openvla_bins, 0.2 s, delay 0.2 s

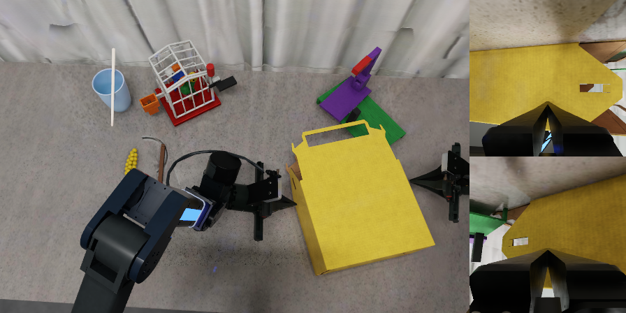R 403 56 819, -78 4 63, -26 89 -37, 0. L 123 105 807, 95 16 28, 4 -92 38, 0. Camera 873, -2 -39 -92

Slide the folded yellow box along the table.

126 126 129 129 128 126 2 128 128 128 128 128 128 0
